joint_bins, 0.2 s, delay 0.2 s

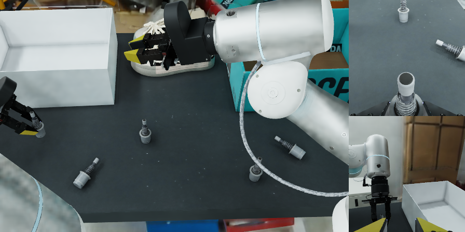R joints -47 68 -24 114 -90 50 50, 672 124 311, 22 92 -34, 97 -23 0, 25. L joints 65 98 4 89 75 1 10, 665 392 73, -1 -65 -76, -100 0 1, 31. Camera 57 43 813, 66 -1 -75, -1 -100 1

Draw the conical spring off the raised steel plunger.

128 128 128 128 128 128 128 73 130 123 121 135 114 122 118 0
